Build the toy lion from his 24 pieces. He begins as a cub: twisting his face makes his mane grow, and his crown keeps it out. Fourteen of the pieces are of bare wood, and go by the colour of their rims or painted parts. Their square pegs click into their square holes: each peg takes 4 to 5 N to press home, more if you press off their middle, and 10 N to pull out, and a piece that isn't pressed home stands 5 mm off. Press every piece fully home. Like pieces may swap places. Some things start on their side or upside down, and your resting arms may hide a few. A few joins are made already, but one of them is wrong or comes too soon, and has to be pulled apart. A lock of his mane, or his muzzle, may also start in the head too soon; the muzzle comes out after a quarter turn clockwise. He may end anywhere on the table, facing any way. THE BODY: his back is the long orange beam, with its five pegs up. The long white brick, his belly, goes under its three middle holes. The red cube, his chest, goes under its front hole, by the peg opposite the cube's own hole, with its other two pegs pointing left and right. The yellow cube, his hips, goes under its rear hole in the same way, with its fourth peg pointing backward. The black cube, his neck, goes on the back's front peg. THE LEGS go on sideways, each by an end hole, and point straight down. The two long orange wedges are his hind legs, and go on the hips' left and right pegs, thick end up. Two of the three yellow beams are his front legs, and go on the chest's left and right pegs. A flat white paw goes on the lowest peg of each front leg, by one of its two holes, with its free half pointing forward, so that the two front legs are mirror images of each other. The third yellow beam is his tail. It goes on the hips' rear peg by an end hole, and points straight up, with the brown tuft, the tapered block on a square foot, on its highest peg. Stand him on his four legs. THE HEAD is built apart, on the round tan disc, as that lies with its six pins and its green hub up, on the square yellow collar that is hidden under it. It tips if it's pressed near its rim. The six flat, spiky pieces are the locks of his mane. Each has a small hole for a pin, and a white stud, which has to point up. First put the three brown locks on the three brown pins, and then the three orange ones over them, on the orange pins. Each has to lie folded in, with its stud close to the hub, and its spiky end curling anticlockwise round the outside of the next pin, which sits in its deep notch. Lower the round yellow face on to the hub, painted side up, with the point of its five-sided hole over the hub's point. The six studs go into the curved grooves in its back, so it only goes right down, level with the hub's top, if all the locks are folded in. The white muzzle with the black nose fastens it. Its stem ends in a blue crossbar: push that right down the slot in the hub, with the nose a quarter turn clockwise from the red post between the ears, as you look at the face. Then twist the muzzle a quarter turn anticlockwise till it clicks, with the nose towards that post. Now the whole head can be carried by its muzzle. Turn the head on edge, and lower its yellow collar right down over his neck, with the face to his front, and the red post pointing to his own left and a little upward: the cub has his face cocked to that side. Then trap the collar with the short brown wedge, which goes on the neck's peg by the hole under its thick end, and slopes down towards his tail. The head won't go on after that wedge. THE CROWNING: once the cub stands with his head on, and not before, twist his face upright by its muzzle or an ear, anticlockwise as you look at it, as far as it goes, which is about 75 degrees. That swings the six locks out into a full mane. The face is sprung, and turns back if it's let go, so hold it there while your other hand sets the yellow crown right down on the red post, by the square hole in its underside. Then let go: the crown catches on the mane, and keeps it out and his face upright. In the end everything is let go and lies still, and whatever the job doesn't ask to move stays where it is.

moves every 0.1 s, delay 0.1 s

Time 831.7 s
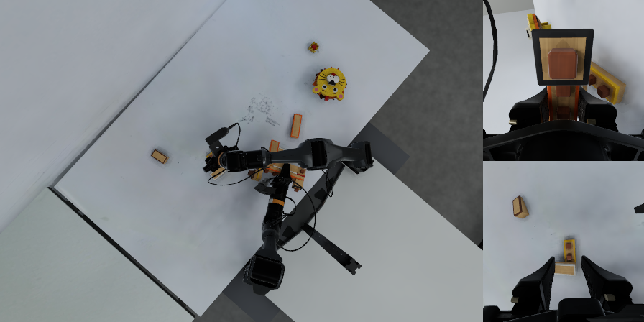C587 R470817267468595504578524558047 L539821264522526594480596478031

R498513507506496496500
R500512507505496496500
R502511507505497495500
R502510507505497496500
R502509507505497496500
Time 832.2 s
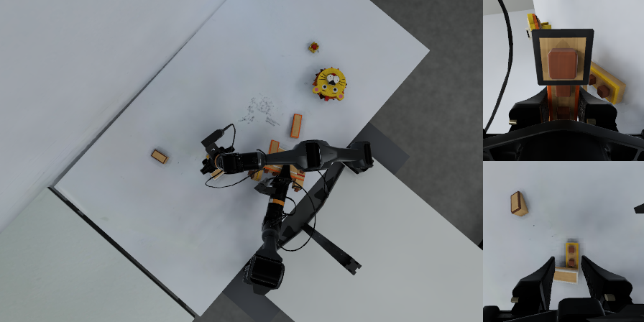C587 R467821267468595506576521562047 L539821264522526594480596478031

R503509508505497495500
R503508508505498496500
R505505508505498496500
R507503508504499496500
R507502508504499496500
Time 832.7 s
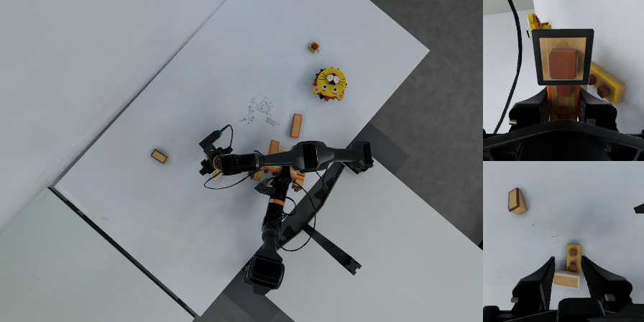C587 R465824266469595507574520564047 L539821264522526594480596478031

R507502508503499496500
R507502508503499496500
R507502509503500496500
R507502509503500496500
R507502508503500496500
R507502508503500496500
